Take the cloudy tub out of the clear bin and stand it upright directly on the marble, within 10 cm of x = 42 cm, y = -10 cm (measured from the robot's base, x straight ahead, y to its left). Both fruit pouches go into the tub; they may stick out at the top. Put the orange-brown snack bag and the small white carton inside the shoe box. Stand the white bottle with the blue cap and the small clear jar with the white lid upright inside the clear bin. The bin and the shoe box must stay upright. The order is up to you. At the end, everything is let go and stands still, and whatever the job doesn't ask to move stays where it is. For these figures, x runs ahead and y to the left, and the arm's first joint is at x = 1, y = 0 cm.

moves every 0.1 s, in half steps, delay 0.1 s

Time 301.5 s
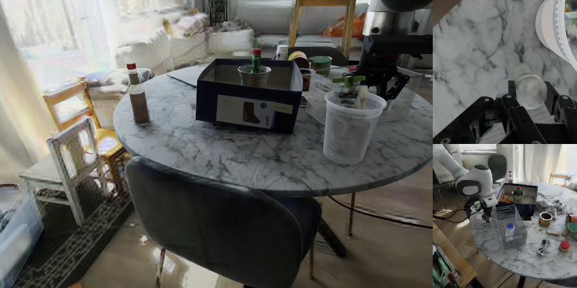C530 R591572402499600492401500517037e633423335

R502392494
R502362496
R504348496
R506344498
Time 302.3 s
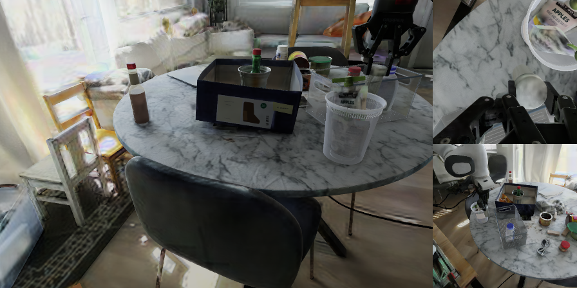C530 R590546401495600492401497515037e644419317

R512488505498504492490
R512488505498504492490
R512486507498504494490
R508488508
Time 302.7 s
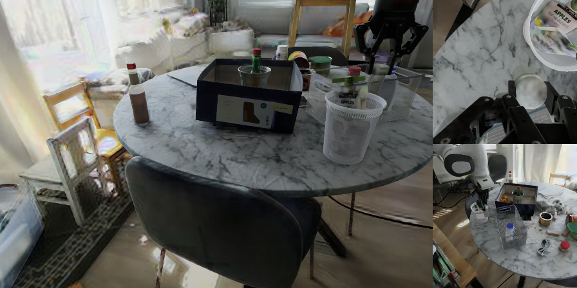C530 R591546401497600492401498517037e644419317

R504490508
R502494504
hold
hold
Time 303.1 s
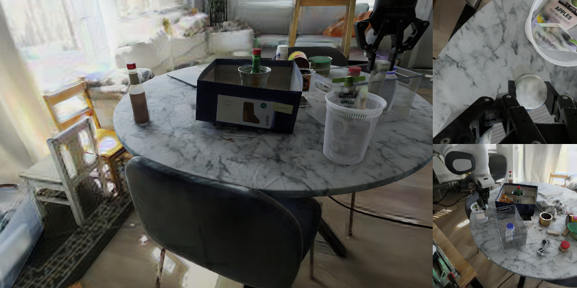C530 R591544402498600491402500518037e644419317

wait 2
R499464518
R500428536500498500490
R501424566500496500490
R502436586502492500490
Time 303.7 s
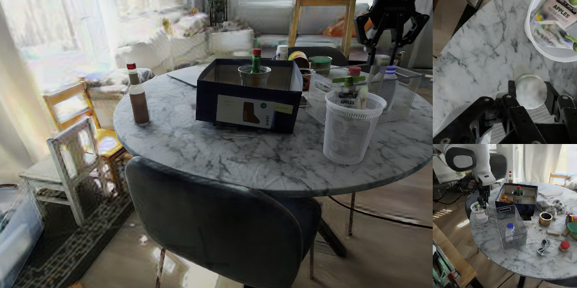C530 R591540404499600491402500518037e644419317

R503462594500490500490
R501494600498488500490
R499516606496486500490
R497528608496486500490
